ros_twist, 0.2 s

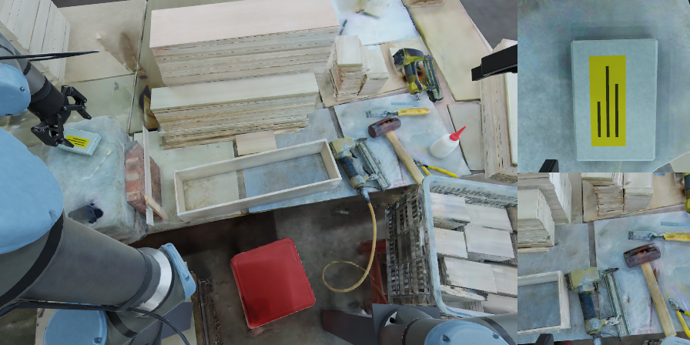R 460 -387 565, 45 12 -88, 16 -99 -5, 88. L 453 530 334, 0 -1 -100, 98 -19 0, 88. Camera 72 4 938, 42 5 -90, 6 -100 -3

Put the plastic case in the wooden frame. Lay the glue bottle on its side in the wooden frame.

right_twist: {linear: {x: 0.260, y: -0.083, z: -0.217}, angular: {x: 0.23, y: 0.00, z: 0.46}}
right_gripper: {position: 0.088}
left_twist: {linear: {x: 0.000, y: 0.000, z: 0.000}, angular: {x: 0.00, y: 0.00, z: 0.00}}
left_gripper: {position: 0.088}
